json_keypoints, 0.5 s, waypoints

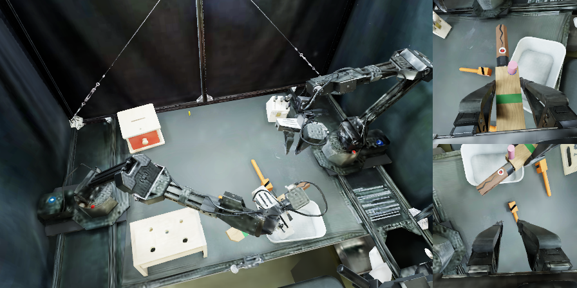R -68 -197 204, -34 23 -91, 23 96 16, 23. L -205 -114 131, 43 -59 -69, -90 -33 -28, 42. Camera -510 150 905, 60 -13 -79, -22 -97 -1
{"right": {"points": [-27.7, -224.9, 313.7, -73.2, -217.5, 200.8, -63.4, -176.0, 207.9]}, "left": {"points": [-256.2, -43.8, 213.7, -232.5, -124.4, 122.7, -176.8, -104.2, 140.2]}}

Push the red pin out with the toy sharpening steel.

{"right": {"points": [5.5, -251.5, 318.3, -18.8, -244.9, 199.0, -1.9, -205.1, 205.7]}, "left": {"points": [-290.3, -38.6, 206.7, -271.6, -113.1, 111.9, -229.8, -99.0, 119.6]}}
